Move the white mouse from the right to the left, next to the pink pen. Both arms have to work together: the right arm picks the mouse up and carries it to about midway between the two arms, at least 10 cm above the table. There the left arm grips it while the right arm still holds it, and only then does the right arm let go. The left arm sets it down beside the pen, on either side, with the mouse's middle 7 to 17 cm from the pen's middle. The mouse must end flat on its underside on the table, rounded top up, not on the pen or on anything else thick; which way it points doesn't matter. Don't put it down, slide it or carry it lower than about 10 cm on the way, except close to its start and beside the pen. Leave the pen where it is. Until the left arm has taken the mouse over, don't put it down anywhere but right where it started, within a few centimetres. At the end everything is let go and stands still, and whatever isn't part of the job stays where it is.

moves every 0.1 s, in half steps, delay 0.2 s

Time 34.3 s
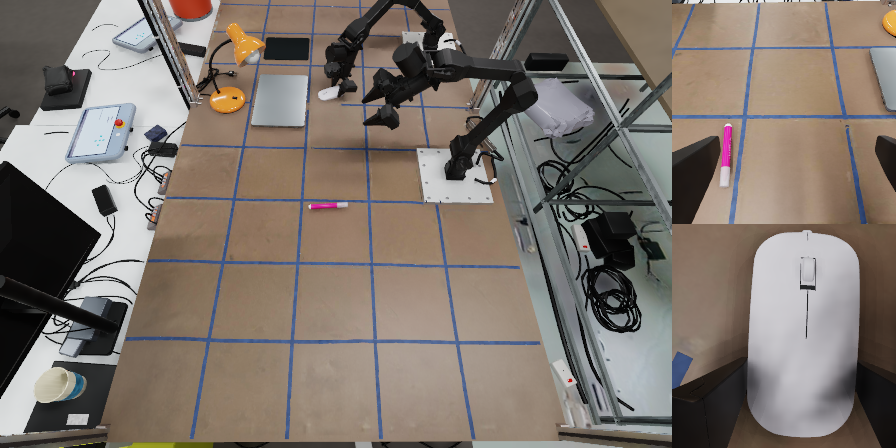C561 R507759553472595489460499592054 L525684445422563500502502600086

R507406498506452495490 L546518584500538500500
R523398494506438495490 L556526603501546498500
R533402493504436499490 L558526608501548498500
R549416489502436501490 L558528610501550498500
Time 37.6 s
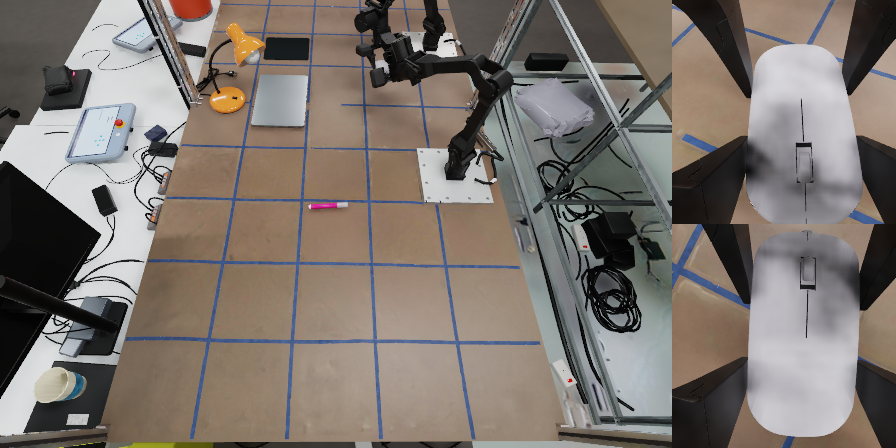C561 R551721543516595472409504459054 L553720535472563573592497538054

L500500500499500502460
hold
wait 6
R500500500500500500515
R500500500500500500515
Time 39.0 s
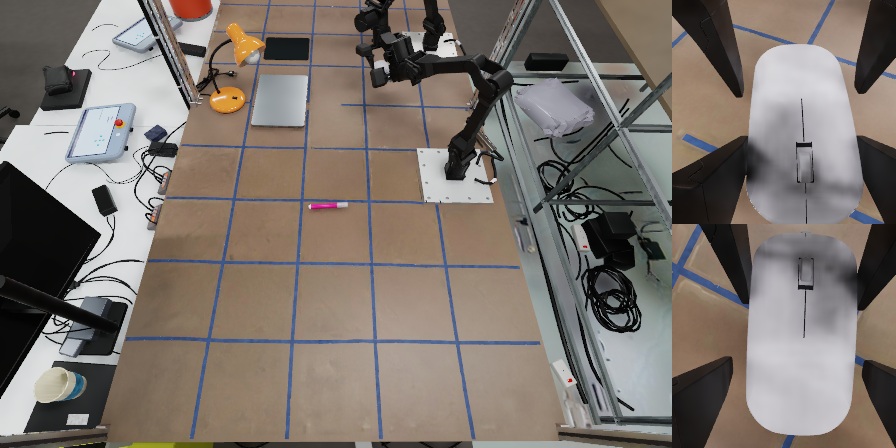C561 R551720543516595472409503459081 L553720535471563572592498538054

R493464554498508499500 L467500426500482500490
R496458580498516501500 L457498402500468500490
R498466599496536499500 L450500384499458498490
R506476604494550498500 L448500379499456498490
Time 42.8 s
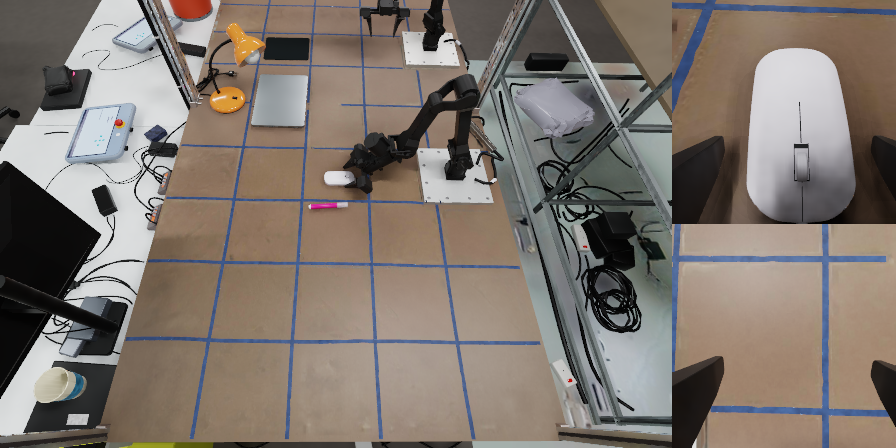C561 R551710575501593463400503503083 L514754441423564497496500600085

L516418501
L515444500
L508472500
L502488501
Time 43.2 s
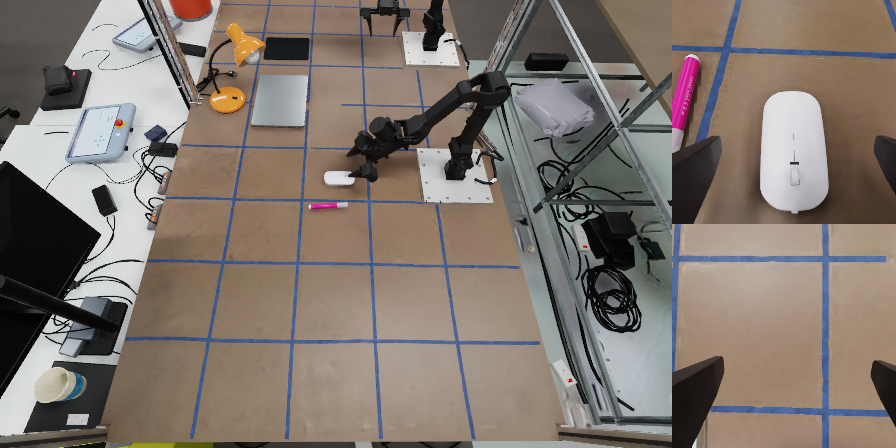C561 R551710575501593463400503503083 L517739441423564497496500600085

L498496499
L498496499
L498496499
L498496499
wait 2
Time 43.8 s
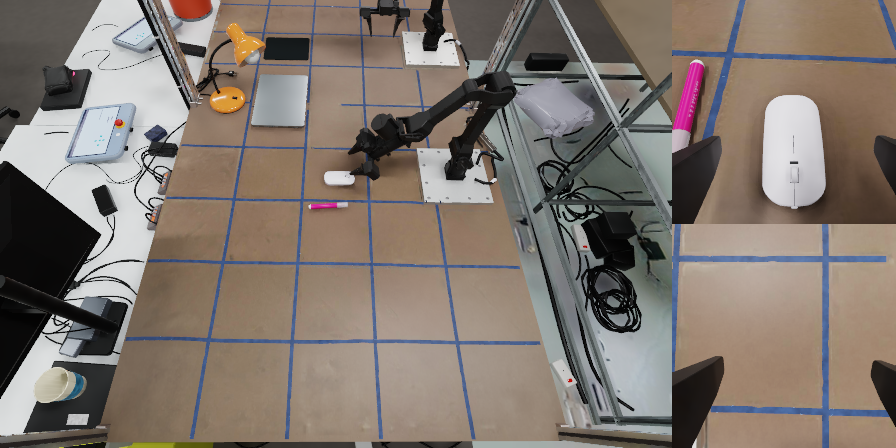C561 R551710575501593463400503503083 L517738441423563497496500600085

hold
hold
hold
hold
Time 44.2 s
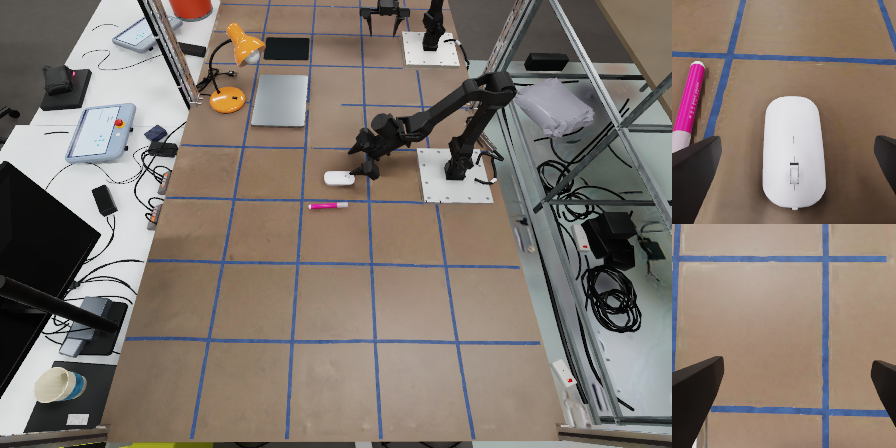C561 R551710575501593463400503503083 L517738440423563497496500600085

hold
hold
hold
hold
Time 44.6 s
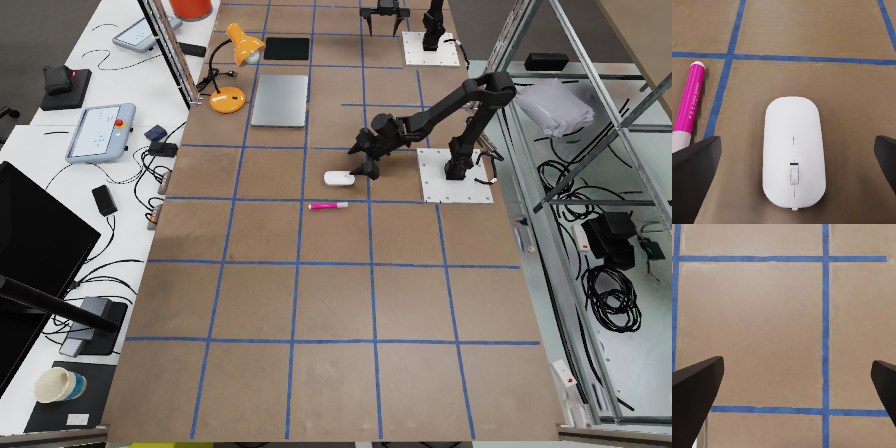C561 R551710575501593463400503503083 L517737440423563497496500600085

hold
hold
hold
hold
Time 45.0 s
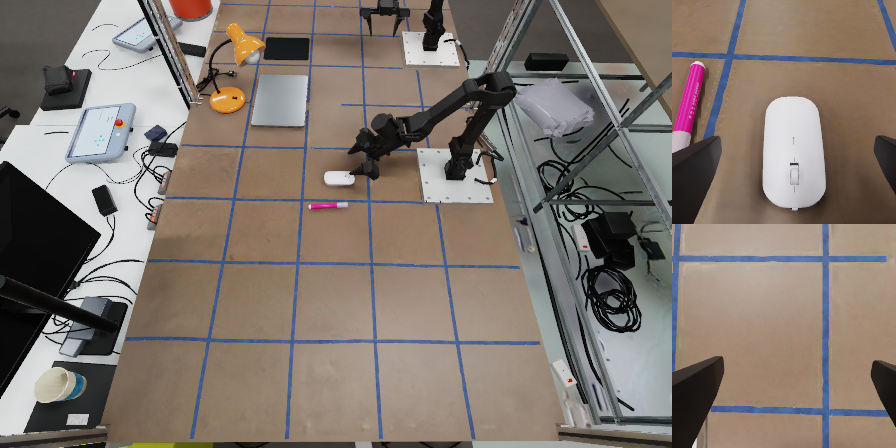C561 R551710575501593463400503503083 L517737440423563497496500600085

done
